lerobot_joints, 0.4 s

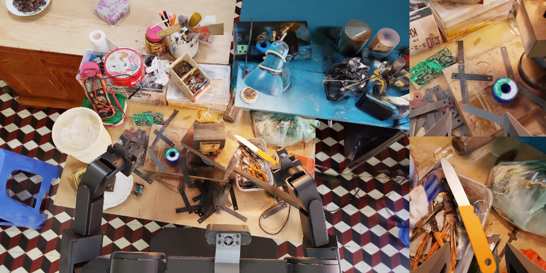R joints -1 22 2 -123 -28 15 71, 381 -198 175, 69 31 -66, 49 -87 10, 45. L joints 2 -38 12 115 56 -24 -68, 388 287 230, 66 -45 -60, -57 -82 0, 42. Camera 49 50 1267, 35 0 -93, 3 -100 1
{"right_j1.pos": -1.0, "right_j2.pos": 22.3, "right_j3.pos": 2.1, "right_j4.pos": -122.5, "right_j5.pos": -27.8, "right_j6.pos": 14.8, "right_j7.pos": 70.9, "right_grip.pos": 45, "left_j1.pos": 1.9, "left_j2.pos": -37.8, "left_j3.pos": 11.8, "left_j4.pos": 115.2, "left_j5.pos": 56.0, "left_j6.pos": -23.5, "left_j7.pos": -68.3, "left_grip.pos": 42}

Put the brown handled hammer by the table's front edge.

{"right_j1.pos": -8.0, "right_j2.pos": 31.8, "right_j3.pos": 10.0, "right_j4.pos": -124.8, "right_j5.pos": -41.9, "right_j6.pos": 15.0, "right_j7.pos": 81.4, "right_grip.pos": 46, "left_j1.pos": 4.4, "left_j2.pos": -48.6, "left_j3.pos": 9.6, "left_j4.pos": 106.6, "left_j5.pos": 69.8, "left_j6.pos": -39.2, "left_j7.pos": -69.3, "left_grip.pos": 42}
